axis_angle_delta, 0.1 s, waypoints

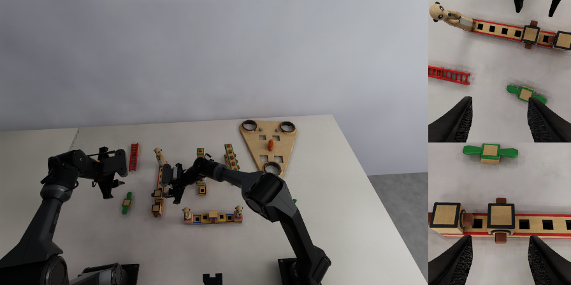R 309 161 80, -1 70 -71, 100 2 0, 50. L 292 293 232, 36 -16 -92, -92 -20 -33, 50. Camera -96 -35 887, 62 0 -79, -3 -100 -3

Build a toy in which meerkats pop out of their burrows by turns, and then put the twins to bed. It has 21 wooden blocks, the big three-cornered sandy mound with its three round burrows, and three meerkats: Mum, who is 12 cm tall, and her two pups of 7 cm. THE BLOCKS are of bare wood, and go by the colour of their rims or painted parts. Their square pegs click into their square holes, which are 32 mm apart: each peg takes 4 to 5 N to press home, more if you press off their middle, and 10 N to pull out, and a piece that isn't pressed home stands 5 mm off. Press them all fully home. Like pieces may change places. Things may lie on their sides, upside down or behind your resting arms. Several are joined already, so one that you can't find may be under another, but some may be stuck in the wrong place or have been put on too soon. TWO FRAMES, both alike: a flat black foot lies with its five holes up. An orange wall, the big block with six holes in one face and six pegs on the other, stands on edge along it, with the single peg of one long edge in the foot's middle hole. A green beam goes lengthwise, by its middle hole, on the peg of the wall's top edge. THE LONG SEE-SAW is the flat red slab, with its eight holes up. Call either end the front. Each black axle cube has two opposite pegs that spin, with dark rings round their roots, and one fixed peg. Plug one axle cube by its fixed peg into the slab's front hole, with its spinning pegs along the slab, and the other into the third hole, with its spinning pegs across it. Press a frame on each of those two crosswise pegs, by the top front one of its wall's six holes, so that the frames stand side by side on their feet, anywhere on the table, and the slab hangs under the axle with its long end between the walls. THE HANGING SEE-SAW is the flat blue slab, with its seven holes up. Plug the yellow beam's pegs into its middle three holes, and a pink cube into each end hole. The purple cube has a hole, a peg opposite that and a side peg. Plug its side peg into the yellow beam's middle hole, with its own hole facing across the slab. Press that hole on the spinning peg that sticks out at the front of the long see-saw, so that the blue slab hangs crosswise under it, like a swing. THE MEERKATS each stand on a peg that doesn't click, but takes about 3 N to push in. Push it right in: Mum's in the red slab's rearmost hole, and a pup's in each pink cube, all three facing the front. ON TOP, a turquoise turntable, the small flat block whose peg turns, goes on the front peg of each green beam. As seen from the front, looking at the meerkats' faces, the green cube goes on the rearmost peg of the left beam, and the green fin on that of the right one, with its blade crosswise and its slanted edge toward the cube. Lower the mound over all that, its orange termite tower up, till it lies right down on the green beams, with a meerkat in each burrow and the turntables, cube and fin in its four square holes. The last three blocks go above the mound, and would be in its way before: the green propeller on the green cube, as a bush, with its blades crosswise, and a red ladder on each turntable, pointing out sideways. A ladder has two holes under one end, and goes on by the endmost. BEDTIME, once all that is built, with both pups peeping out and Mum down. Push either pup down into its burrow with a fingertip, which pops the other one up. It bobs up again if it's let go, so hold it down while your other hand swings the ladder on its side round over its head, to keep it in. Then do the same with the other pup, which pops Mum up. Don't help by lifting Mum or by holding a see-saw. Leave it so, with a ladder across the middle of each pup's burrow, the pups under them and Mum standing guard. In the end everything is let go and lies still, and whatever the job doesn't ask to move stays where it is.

right position: 0.0 1.7 -1.6; rotation: 0.12 0.46 -0.88 0.3; gripper: 5.0
left position: 0.0 0.0 0.0; rotation: -0.47 -0.56 0.69 0.3; gripper: 4.9
